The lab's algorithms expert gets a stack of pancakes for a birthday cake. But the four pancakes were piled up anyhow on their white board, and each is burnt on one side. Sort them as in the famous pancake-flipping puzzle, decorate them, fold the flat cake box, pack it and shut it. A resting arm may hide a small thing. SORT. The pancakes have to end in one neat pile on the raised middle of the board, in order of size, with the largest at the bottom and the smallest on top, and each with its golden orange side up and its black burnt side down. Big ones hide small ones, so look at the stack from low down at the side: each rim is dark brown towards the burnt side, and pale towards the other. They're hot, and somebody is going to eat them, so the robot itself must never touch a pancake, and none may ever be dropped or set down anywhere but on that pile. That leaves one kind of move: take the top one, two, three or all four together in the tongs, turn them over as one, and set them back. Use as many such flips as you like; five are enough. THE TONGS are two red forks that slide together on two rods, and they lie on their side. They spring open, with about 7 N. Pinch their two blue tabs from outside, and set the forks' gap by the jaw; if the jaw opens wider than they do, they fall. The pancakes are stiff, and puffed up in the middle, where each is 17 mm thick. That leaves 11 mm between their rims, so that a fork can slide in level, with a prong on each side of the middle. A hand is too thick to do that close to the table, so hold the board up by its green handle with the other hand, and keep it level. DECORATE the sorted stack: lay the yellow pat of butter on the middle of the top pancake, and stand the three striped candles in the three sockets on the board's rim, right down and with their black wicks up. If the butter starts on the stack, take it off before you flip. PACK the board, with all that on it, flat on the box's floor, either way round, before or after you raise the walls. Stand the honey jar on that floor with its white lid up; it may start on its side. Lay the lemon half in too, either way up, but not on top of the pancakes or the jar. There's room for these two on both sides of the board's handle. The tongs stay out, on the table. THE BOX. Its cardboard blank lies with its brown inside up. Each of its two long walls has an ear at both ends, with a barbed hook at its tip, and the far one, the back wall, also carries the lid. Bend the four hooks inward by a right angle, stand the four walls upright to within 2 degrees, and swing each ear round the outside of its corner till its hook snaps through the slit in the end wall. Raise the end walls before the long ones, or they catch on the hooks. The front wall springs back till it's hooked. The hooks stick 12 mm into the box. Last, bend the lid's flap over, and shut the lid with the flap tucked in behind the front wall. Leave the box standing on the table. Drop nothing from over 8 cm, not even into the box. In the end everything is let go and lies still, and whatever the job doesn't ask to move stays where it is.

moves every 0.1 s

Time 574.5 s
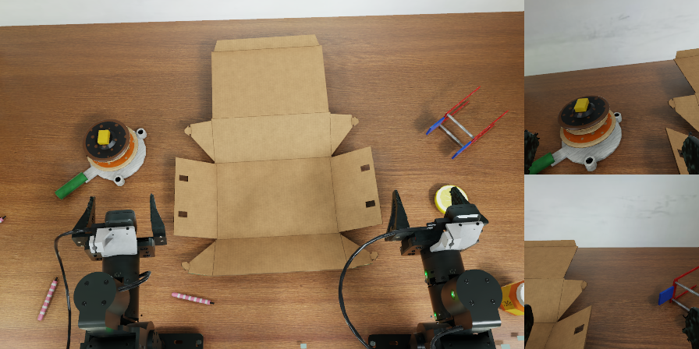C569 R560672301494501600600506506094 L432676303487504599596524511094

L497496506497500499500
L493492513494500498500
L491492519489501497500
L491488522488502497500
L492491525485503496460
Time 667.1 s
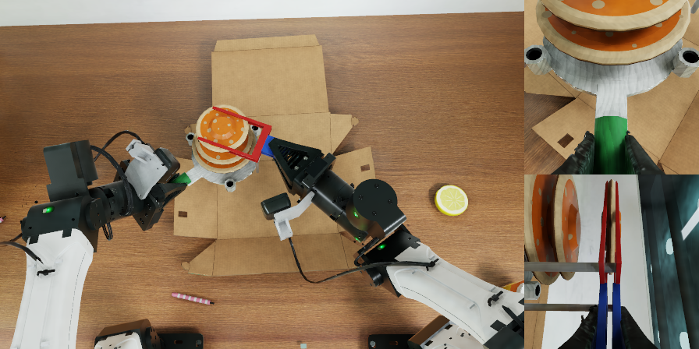C569 R503658320423496564504400498011 L453676314563560550561503421020

R502508497496501501491
R502508497496501501491
R502508497496500501491
R502508497496500501491
R502508497496500501491
R501508496496500501491
R501508496496500501491
R501506497497500501491
R502505498
R502505498
R501505497
R501505497
R501505497
R501505497
R501504498
R501504498
R501504498
R501504498
R497507497498499500491 L497500501500499500490
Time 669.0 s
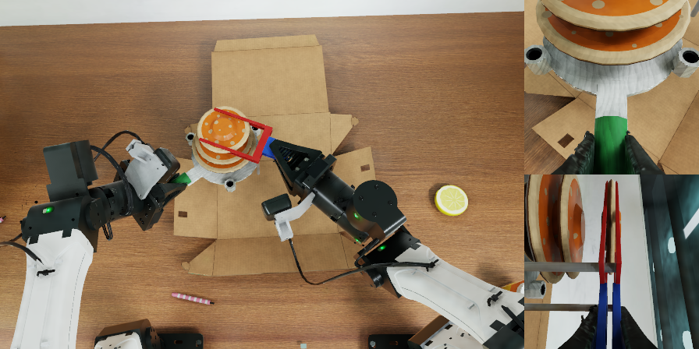C569 R503659320423496564504400499011 L453676314563560550561503421020

R493510496498498499491 L494499502500498500490
R494510496498498499491 L495499502
R494509496498498498491 L495500501
R495508496498498499491 L497501500
R495508496498498499491 L498502500
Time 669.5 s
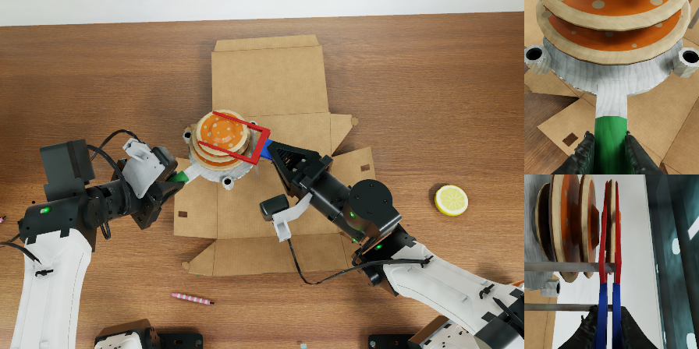C569 R502661320423499564503400501011 L452676314562559551562504421020

R496506496 L500502499
R496503495 L502501499499501500490
R498503497499499499491 L502501499
R501504500499500499491 L502501499
R501503499
R500503499
R499503498
R499503498
R500503499
R500503499
R499503498
R499503498
R499503498
R499503498
R499503498
R500503499
R500503499
R500502499
R500501499500500500491
R500501499500500500514
R500501499500500500508
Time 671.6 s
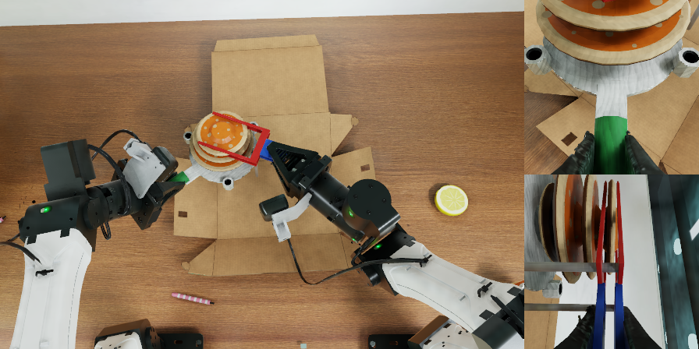C569 R502662320423499564502400502013 L452676314562560551562503421020

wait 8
R500502499
hold
hold
hold
L493501501500497499490
L486501503501494499490
L479501504500492499490
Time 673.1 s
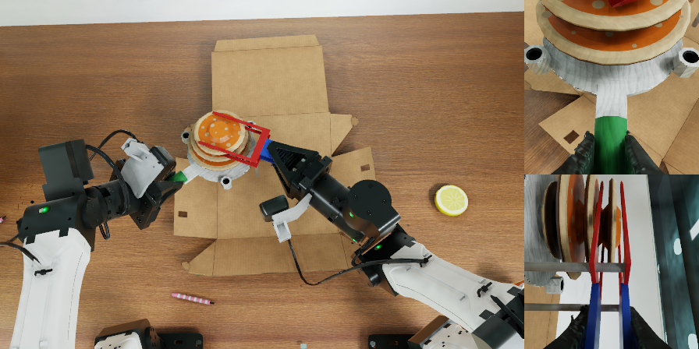C569 R502662320423499564502400502020 L451676314561560552563503423020

L474501504500489499490
L472501504500489499490
L472501503501489499490
L479501502501492500490
L482501501500493499490
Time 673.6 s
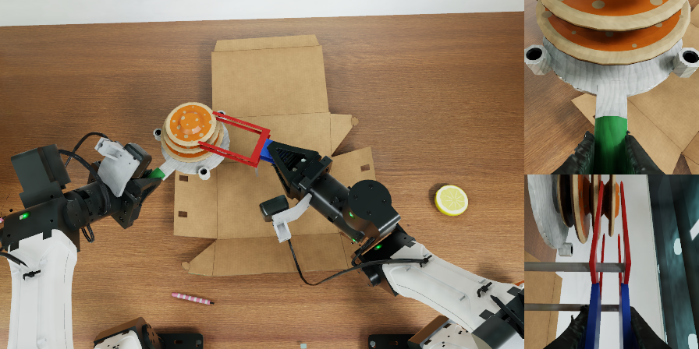C569 R502662320423499564502400502020 L442676315553560560573503432020

L483501500501493499490
L482501500501493499490
L486501500500494499490
L489501500501495499490
L489501499501495499490
